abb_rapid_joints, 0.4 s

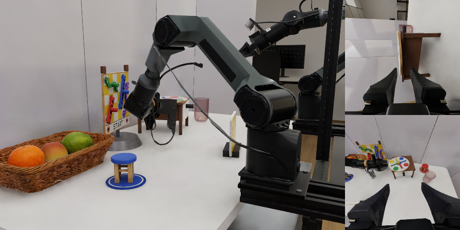R joints 0 39 -30 26 28 -32, 247 -257 281, 81 24 -53, 28 -96 0, 79. L joints -20 143 -84 60 -60 59, 464 -47 120, 35 -93 -13, -4 12 -99, 32. Camera -123 877 282, 48 -86 -18, -87 -49 0
T_ROB_R: MoveAbsJ [-0.3,39.5,-29.5,26.3,28.2,-31.5], vmax, fine, tool0;
T_ROB_R: g_MoveTo 79.2;
T_ROB_L: MoveAbsJ [-20.1,142.8,-84.0,59.7,-60.4,58.9], vmax, fine, tool0;
T_ROB_L: g_MoveTo 31.8;

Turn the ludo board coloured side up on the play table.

T_ROB_R: g_MoveTo 79.8;
T_ROB_L: MoveAbsJ [-20.2,141.8,-83.3,60.7,-59.8,58.5], vmax, fine, tool0;
T_ROB_L: g_MoveTo 32.3;
